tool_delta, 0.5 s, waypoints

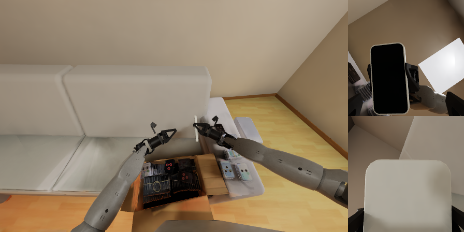R 130 542 399, -87 -12 47, 14 86 48, 79. L 3 529 349, 87 -27 42, 1 -83 -55, 89. Base. Camera 971, 0 75 66, 100 0 0

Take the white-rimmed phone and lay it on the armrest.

R583579446450484488466 L520506441501500500501 B500500500
